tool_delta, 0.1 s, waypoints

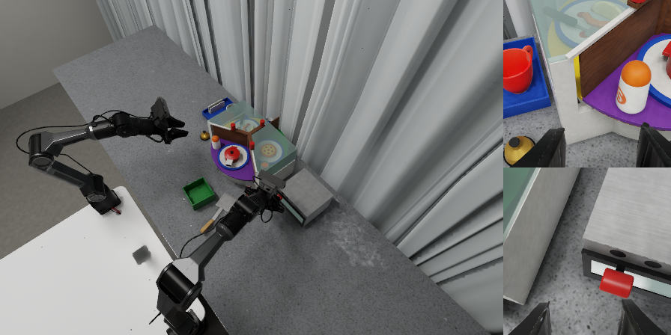R 67 934 477, 34 76 55, 85 1 -53, 34. L -255 851 712, 79 52 31, 37 0 -93, 40. Camera 1065, 0 84 54, 100 0 0

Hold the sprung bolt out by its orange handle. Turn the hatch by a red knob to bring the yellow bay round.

R490491501507498494502 L525503509498509501499
